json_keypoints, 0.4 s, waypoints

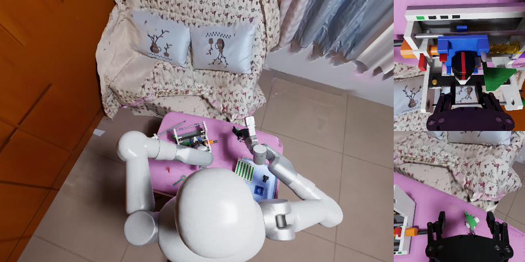R 467 -236 228, 82 10 -57, 13 -99 1, 69. L 429 28 127, 56 11 -82, -18 98 2, 32. Camera 46 33 1262, 37 -1 -93, -7 -100 -2
{"right": {"points": [368.9, -247.7, 295.6, 461.4, -191.7, 227.1, 472.8, -279.9, 228.0]}, "left": {"points": [361.7, 14.6, 225.0, 424.6, 54.0, 127.1, 433.8, 2.4, 126.2]}}

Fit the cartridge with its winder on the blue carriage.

{"right": {"points": [369.0, -247.7, 295.6, 461.5, -191.5, 227.1, 472.9, -280.1, 228.0]}, "left": {"points": [326.0, 15.2, 249.9, 377.8, 41.1, 143.3, 377.7, 5.7, 140.5]}}
